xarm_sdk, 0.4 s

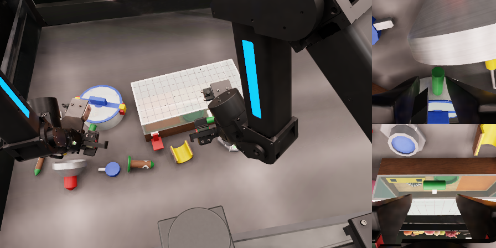R 335 -116 123, 64 4 -76, -5 100 1, 63. L 404 220 45, 42 -20 -89, 42 91 0, 36. Camera 32 38 713, 47 -11 -88, -24 -97 0
right.set_servo_cartesian([334.6, -115.5, 122.7, 179.2, 40.2, -177.5])
right.set_gripper_position(635)
left.set_servo_cartesian([404.4, 219.7, 44.7, 180.0, 27.7, 155.0])
left.set_gripper_position(362)

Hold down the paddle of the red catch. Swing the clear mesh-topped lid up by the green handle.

right.set_servo_cartesian([332.5, -118.1, 119.8, 179.9, 39.9, -177.6])
right.set_gripper_position(628)
left.set_servo_cartesian([367.0, 201.8, 79.7, 179.8, 28.1, 154.5])
left.set_gripper_position(0)
